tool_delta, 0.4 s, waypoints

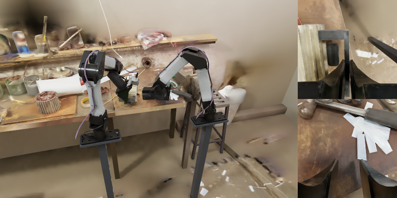R 93 766 1160, 21 37 91, 97 4 -24, 34. L -138 744 1080, 56 83 -4, -4 -2 -100, 7. Camera 817, 0 57 82, 100 0 0

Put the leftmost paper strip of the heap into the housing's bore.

R512519502495507496499 L500500500500500500493
